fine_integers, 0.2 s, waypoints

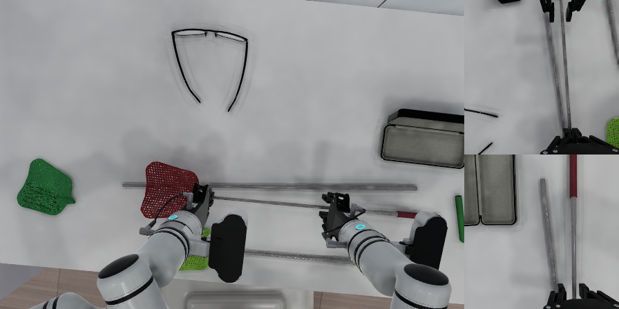R 314 -164 56, 17 13 -98, -98 12 -15, 28. L 333 58 81, 17 -18 -97, -98 12 -19, 8. Camera 454 -5 860, -5 2 -100, 1 -100 -2
31425,-16423,5614,-19574,21812,-214,2753,33314,5804,8119,-20492,23424,-3922,793

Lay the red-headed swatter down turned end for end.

31424,-16223,4414,-19504,21918,-148,2832,33162,5725,8193,-20301,23278,-4430,0
